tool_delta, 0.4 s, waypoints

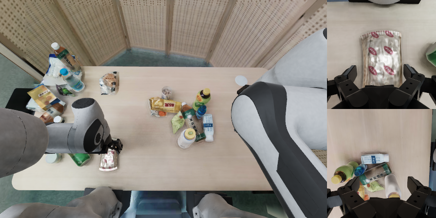R 253 476 167, -1 100 2, -9 1 -100, 85. L -254 755 80, 1 92 -38, -100 1 -1, 85. Camera 791, 1 93 38, 100 -1 0

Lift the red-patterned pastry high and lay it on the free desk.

L507502412499499500499
